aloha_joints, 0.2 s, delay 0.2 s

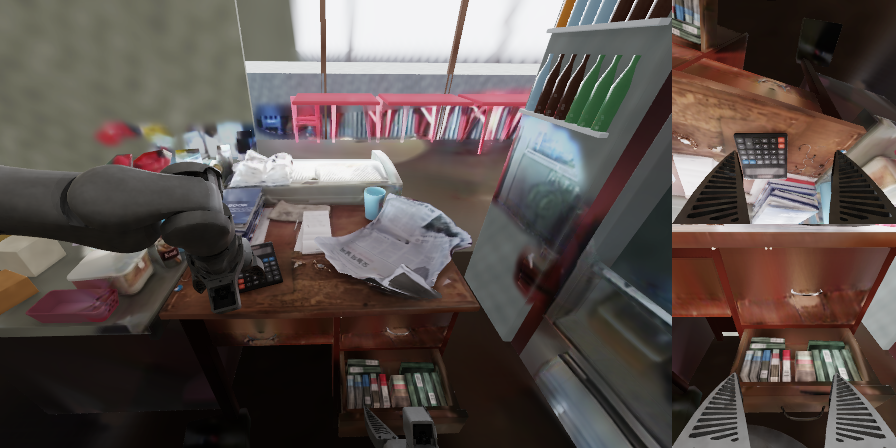R joints -107 2 -18 -131 -9 -24 -13, 328 -117 -135, 78 1 -62, 1 -100 0, 119. L joints -71 70 134 -146 38 13 -78, 486 246 117, 51 19 -84, -35 94 0, 119. Base. Camera 44 25 551, 84 -1 -54, -1 -100 1
[-1.240, 1.215, 2.345, -2.551, 0.663, 0.219, -1.360, 0.99, -1.864, 0.040, -0.318, -2.282, -0.155, -0.411, -0.223, 0.99, 0.000, 0.000, 0.000]

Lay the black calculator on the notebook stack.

[-1.240, 1.215, 2.345, -2.551, 0.663, 0.219, -1.360, 1.00, -1.864, 0.040, -0.318, -2.282, -0.155, -0.411, -0.223, 0.99, 0.019, -0.003, 0.000]
